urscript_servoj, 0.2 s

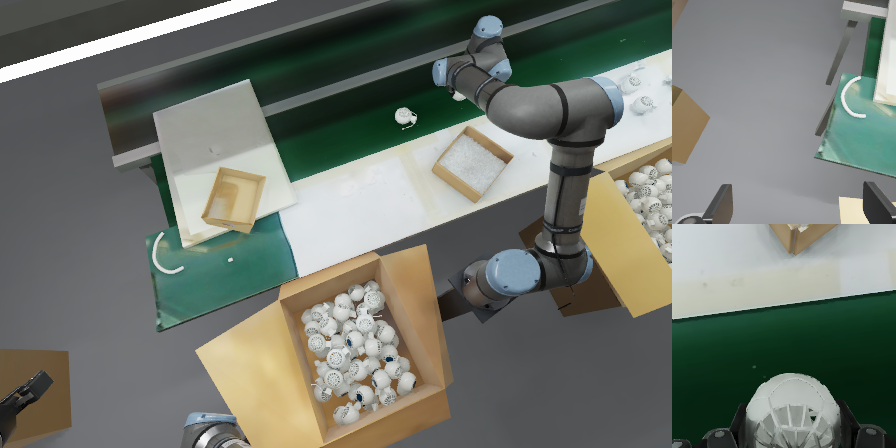R joints -114 -134 -83 -53 90 -184, 591 -880 93, -1 0 -100, 34 94 0, 61. L joints -44 -53 -110 -86 70 41, 372 537 544, 49 0 -87, 2 -100 1, 87. Camera 81 22 1379, 26 -18 -95, -57 -82 0
servoj([-1.9862, -2.3316, -1.4560, -0.9277, 1.5672, -3.2142]) # right
rq_move(76) # right
servoj([-0.7613, -0.9187, -1.9279, -1.4951, 1.2163, 0.7085]) # left
rq_move(1) # left

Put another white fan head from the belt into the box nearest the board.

servoj([-1.9852, -2.3058, -1.4505, -0.9540, 1.5672, -3.2137]) # right
rq_move(194) # right
